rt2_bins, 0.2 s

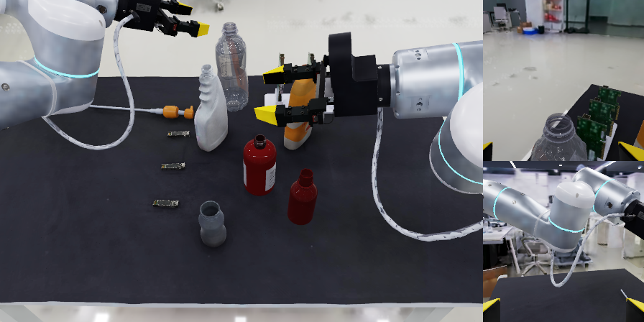R 594 -38 307, 22 95 -22, 97 -22 -1, 84. L 907 94 276, 41 -81 -43, -89 -45 -1, 84. Camera 116 19 689, 67 -2 -75, -5 -100 -2

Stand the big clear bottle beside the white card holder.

0 128 128 128 128 128 128 0 128 128 128 128 128 128 0
